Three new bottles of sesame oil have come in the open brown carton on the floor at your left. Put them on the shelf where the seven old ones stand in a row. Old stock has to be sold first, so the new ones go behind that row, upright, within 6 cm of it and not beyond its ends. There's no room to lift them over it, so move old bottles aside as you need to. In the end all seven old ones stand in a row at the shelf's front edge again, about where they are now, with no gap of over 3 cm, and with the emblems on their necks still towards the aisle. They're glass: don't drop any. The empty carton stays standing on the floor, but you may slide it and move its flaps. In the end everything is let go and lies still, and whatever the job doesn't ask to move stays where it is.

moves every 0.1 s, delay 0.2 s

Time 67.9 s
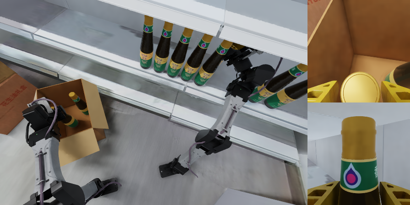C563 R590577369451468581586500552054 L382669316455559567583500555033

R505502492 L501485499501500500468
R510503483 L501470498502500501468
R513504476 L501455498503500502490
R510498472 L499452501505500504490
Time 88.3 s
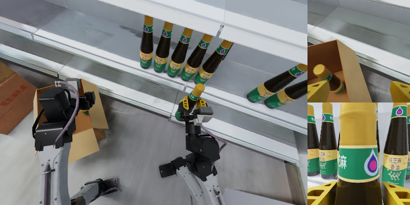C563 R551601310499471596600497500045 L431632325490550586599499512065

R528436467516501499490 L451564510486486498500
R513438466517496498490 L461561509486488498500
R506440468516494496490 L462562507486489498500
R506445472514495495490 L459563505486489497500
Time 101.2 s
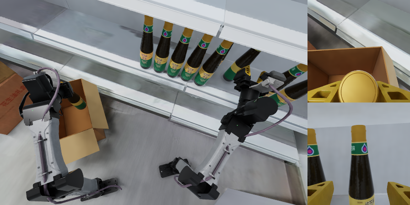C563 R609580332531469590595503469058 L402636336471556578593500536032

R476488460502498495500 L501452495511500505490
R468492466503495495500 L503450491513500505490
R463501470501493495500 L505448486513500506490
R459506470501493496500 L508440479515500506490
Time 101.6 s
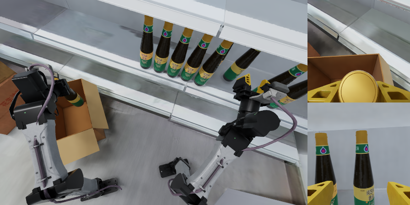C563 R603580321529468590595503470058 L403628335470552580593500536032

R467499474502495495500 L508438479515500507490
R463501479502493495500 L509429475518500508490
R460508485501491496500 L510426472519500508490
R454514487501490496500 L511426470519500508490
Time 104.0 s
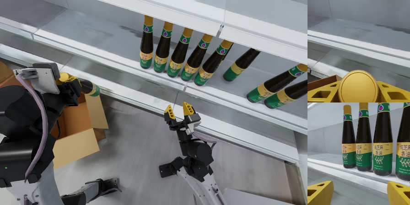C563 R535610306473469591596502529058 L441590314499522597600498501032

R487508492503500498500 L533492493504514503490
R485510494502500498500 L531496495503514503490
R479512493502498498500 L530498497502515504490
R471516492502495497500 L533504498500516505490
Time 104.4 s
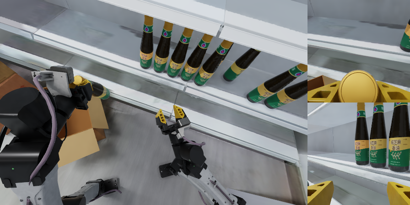C563 R526614303467467588593503536058 L450592314511524596599498489032

R481512495502498497500 L528501499500514504490
R481512495502497497500 L526505503499514504490
R478510493503496499500 L525509507498515504490
R470513492503493499500 L528511510498517505490
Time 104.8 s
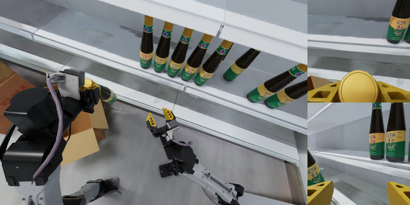C563 R515620301460468586590502543058 L457596313521530593597499478032

R478512494502496497500 L524506508500515504490
R478512497502495497500 L528507508499516504490
R476508499503494500500 L530509508498518504490
R476508499503493500500 L530510508498518504490
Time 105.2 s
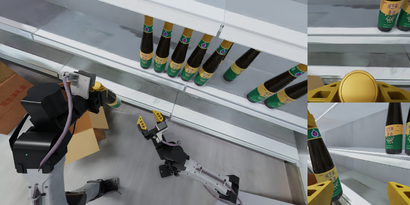C563 R505626300453468582587501550058 L462603315530538587595500467033

R475510504502492498500 L533512510498520504490
R479506507503491499500 L535510508498521505490
R486497506504492502500 L532506506499519504490
R491494505504494502500 L532502503501517503490
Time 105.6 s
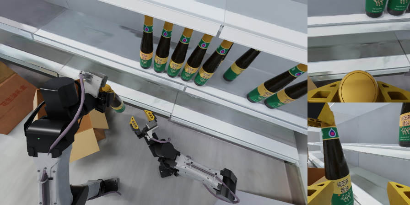C563 R495633303447471580583500555059 L469612318540550577589499454033

R495491503504495502500 L529499500503514502490
R497490503504496502500 L528498497503512501490
R499488503504497503500 L524498498503511501490
R500486502504497503500 L521500499502510501490
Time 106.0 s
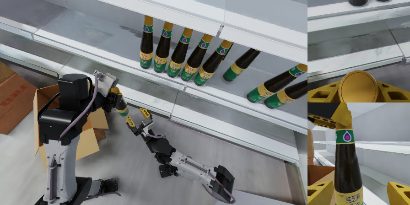C563 R492636306443472577581500559059 L475616319546555570584500445033

R501485501504498503500 L519501500501509501490
R502483501505498503500 L518501501501508500490
R502482501505498503500 L518499501502508500490
R502482501505499503500 L517497501502507500490
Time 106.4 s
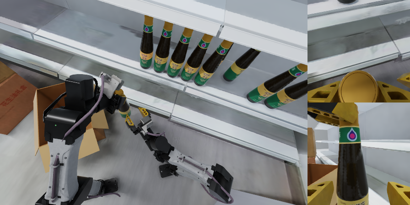C563 R490637307442472576579500561059 L479619318548558566581499442033

R502481501505499503500 L517498501502507500490
R503480500505499503500 L514497501503506500490
R505478499505499504500 L511494502504505500490
R505477498505500504500 L510494502504505499490
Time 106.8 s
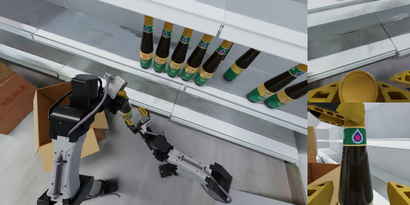C563 R489638308441473576579500562059 L481620318550559564580499439033

R505477499505500504500 L509494502504505499490
R506477499505500504500 L509494501504505499490
R505477498505500504500 L509494501504505499490
R506477498506500504500 L509494501503505499490
R505477498506500503500 L509494501503505499490
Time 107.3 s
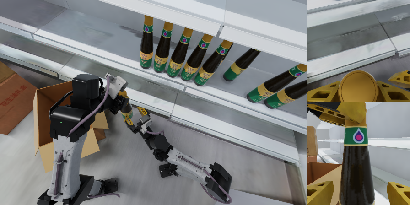C563 R489638308440473576578500562059 L481620318550559564579499439033

R505478498506500503500 L509494501503504499490
R505478499505500503500 L509493502504504499490
R506478499505500503500 L509493502504504499490
R506478499505501503500 L509493502504504499490
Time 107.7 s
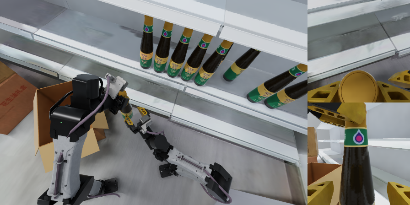C563 R489638308440473575578500562059 L481620318550559564579499439033

R506478499505501503500 L509493501504504499490
R505478499505501503500 L509493502504504499490
R505478499505501503500 L508495501503504499490
R505478499505501503500 L507496500502504499490
R506478499505501503500 L507496500502504499490
R505478499505500503500 L507496500502504499490
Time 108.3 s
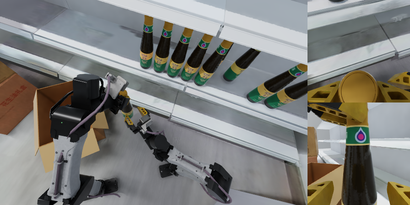C563 R489638308440473575578500562059 L482620318550558564579500439033

R505481498505500503500 L507496500502504499490
R505482498505500503500 L507496500502504499490
R505483498505500502500 L506496500502503499490
R505483498504500502500 L505496501502503499490
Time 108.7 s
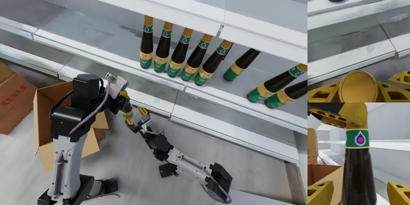C563 R489637308440472575578500562059 L482620318551558564578500438033

R505483498504501502500 L503496501
R505483498504501502500 L502496501
R505483498504501502500 L501496500
R505483498504500502500 L501496500
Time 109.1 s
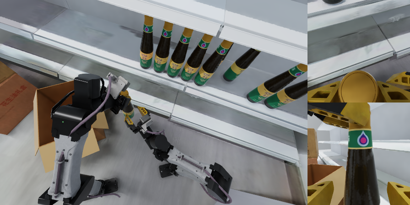C563 R489637308440472575578500562059 L483620318552557563577500436033

R505483498504500502500 L501496500
R505482498505501503500 L501496500
R505482498505501503500 L501496500
R505483498504501502500 L501496500
R505484499504501502500 L501496500
R505484498504501502500 L501496500
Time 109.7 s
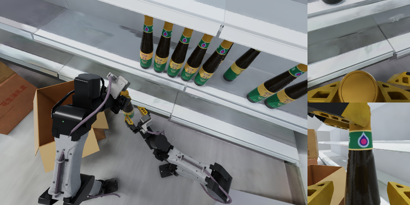C563 R489637308440471575578501562059 L483620318552557563577500436033

R505484498504500502500 L501496500
R505484498504501502500 L501496500
R505484498504501502500 L501496500
R505484498504501502500 L501498500
R505483498504500502500
R505483498504500502500
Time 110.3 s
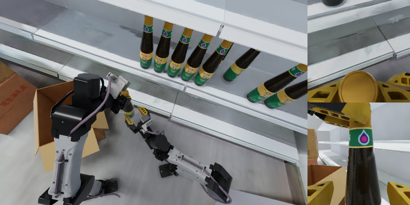C563 R489637308440471575578501562059 L484619318553556564577500436033

R505485498504501502500
R504487499504501501500
R504487499504501501500
R504487499503500501500
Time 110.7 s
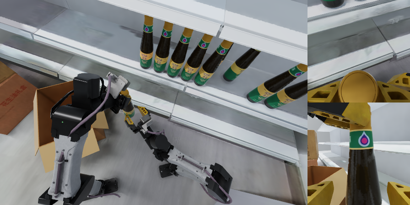C563 R489636308441471575578501562059 L484618319553556564577501436033

R504487499503500502517 L504510492498500501490
R504487499503500502518 L507517486
R504487499503500502509 L507521480496499501490
R504487499503500502500 L500511481497497501490
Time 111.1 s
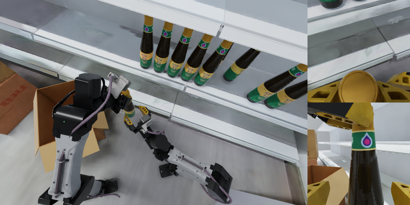C563 R489636308441471575578500562075 L486622319554557562575500434033

R504487499503500502500 L499499482500496500490
R504487499503500502500 L500495483502496500490
R504487499503500502500 L501497482501496500490
R504489498503500502500 L500499484499496500490
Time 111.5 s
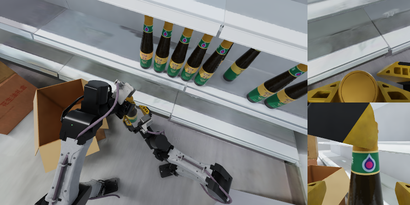C563 R490635308441470575578500562076 L489625314554558561574500433033

R502493498 L498499487499495500490
R501497499 L497500489499495500490
R501498499 L497500489499495500490
R501498499 L498499489500495500490
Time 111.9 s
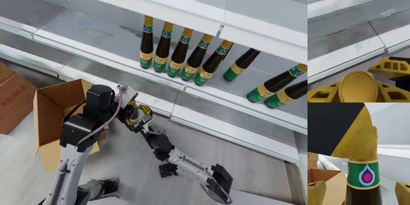C563 R490633308441469574578500562076 L491625311555559560574500433033

R501498499 L497498490500495500490
R501498499 L494498492500495500490
R501498499 L492498495500495500490
L492499496500495500490
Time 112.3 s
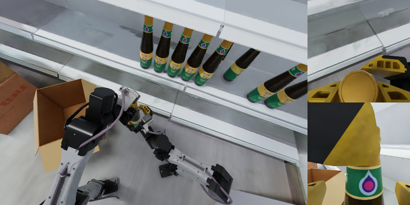C563 R490633308441468574578500562076 L493625309555559560574499433033

L492499496500496500490
L492499496500496500490
L492499495500496500490
L492498495500496500490
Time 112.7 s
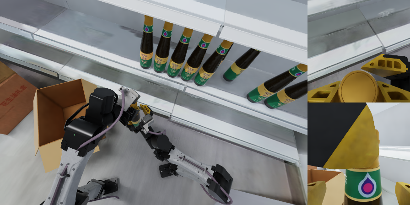C563 R491632308441467574578500562076 L493625309554559560575499433033

L492498495500496500490
L492498496500496500490
L492498496500496500490
R500504501 L492498496500496500490
R500507502 L492498496500496500490
R499511503 L492498496500496500490
R498517504498500497500 L493498496500496500490
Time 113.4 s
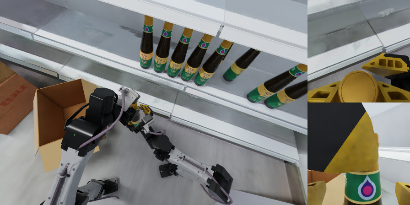C563 R491631307442465574578501562076 L493625309554559560575499433033

R497520504497500496500 L495499497
R497520504497500496500 L497501499
R497518504497500496500 L498503500
R496518504497500496500 L498503501
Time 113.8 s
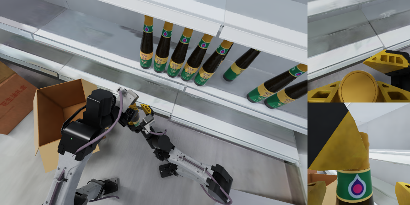C563 R491631307442464573578501562076 L492624307553558562576500435033

R496518503497500496500 L498503501
R496518503497500496500 L499503501
R497518503497500496500 L499503500
R497518503497500496500 L499503500
R497518503497500497500 L498503501
R497517503497500497500 L498502501
R497518503497500496500 L499502500
R497518504497500496500
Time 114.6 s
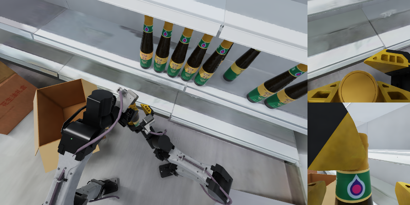C563 R491631307442463573578501562076 L492624307553558562576500436033

R496518503497500496500 L499502500
R496518503497501496500 L498501500
R496518503497500496500 L498501501
R497518503497500496500
R497517503497500496500
R497517503497500496500
R497517503497501496500
R497517503497501497500
R497517503497501496500
R497518503496501496500
R497518503496500496500
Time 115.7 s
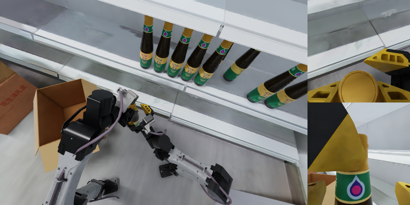C563 R491631308442463573578500562076 L491625307552559562577499436033

R497518503496500496500
R497517503497500496500
R497517503497501496500
R495517501497501496500
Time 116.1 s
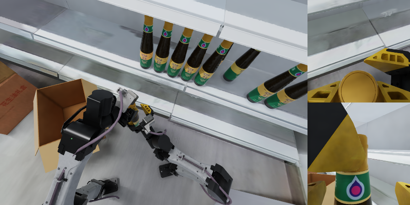C563 R491631308442464573578500562076 L491625307552559562577499436033

R492516500497501496500
R491515499496501497500
R492515499497501497500
R495512501497501497500
R497512502497501497500
R496512502497501497500
